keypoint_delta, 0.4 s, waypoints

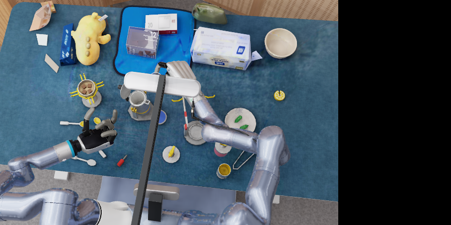R -37 1354 583, -84 53 -8, -22 -21 95, 43, tips -18 95 123, -32 134 138, -27 82 75, -44 82 67, -61 88 57. L -213 1295 447, 5 -24 97, 77 63 12, 73, tips 40 79 128, 56 145 137, 54 83 87, 90 89 99, 80 91 59. Camera 1505, 0 95 32, 100 0 0

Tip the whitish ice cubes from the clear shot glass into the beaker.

R472490504504504526518521442t500500500 L500500500505504501494496499i500500500
